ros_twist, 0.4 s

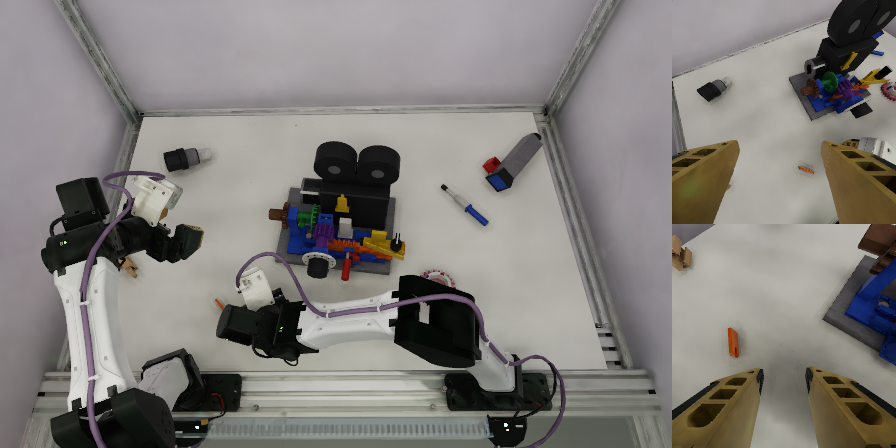R 170 170 64, 64 33 -70, 46 -89 1, 41. L 260 300 241, 62 -39 -68, -53 -85 1, 80. Camera -159 -4 966, 49 2 -87, 0 -100 -2

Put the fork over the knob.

right_twist: {linear: {x: -0.012, y: 0.048, z: -0.020}, angular: {x: -0.06, y: -0.01, z: 0.20}}
right_gripper: {position: 0.040}
left_twist: {linear: {x: 0.000, y: -0.001, z: 0.001}, angular: {x: -0.01, y: 0.00, z: 0.00}}
left_gripper: {position: 0.080}
